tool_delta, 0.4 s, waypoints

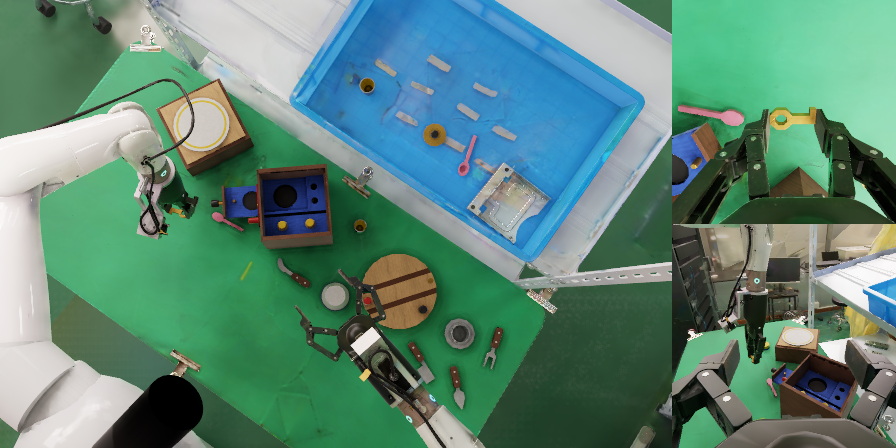R -35 1161 79, -65 11 76, 76 1 65, 93. L -356 1465 271, -5 99 -14, -96 -1 27, 42. Camera 1539, 0 99 16, 100 0 0

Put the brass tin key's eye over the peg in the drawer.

L488456483498497551487
